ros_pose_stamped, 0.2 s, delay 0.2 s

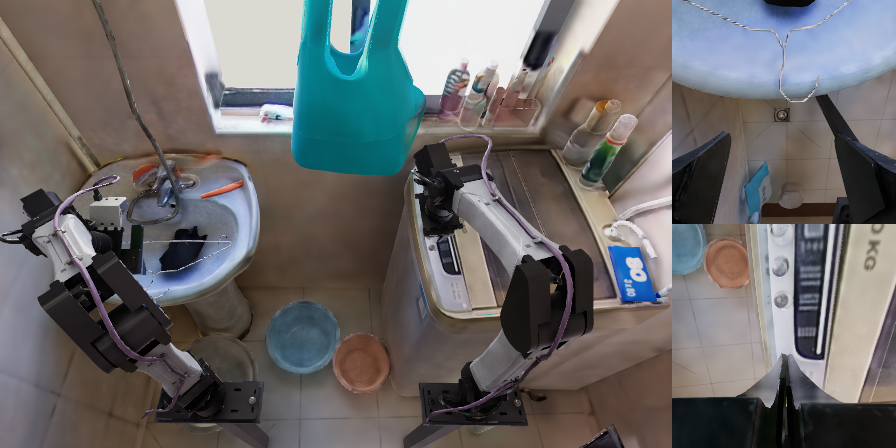R 328 -213 921, 37 -15 -92, 4 -98 18, 0. L 245 481 899, 42 0 -91, 0 -100 0, 86. Camera -160 24 1664, 57 -1 -82, 1 -100 1
right_pose: {position: {x: 0.3279, y: -0.2129, z: 0.9209}, orientation: {x: 0.979, y: 0.036, z: 0.183, w: 0.086}}
right_gripper: {position: 0.0001}
left_pose: {position: {x: 0.2447, y: 0.4808, z: 0.8993}, orientation: {x: 0.977, y: 0.003, z: 0.214, w: 0.001}}
left_gripper: {position: 0.0865}

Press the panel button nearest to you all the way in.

right_pose: {position: {x: 0.3487, y: -0.2159, z: 0.8700}, orientation: {x: 0.978, y: 0.038, z: 0.191, w: 0.080}}
right_gripper: {position: 0.0000}
left_pose: {position: {x: 0.2448, y: 0.4808, z: 0.8993}, orientation: {x: 0.977, y: 0.003, z: 0.215, w: 0.001}}
left_gripper: {position: 0.0870}
